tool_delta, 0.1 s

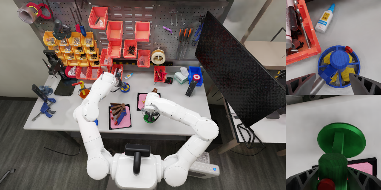R 72 1020 497, 5 98 21, -98 1 19, 34. L -188 1076 814, 20 83 51, 92 2 -40, 41. Camera 1198, 1 84 54, 100 -1 0

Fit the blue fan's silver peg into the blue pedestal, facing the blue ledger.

R520533530513518510466 L510508511498501499501
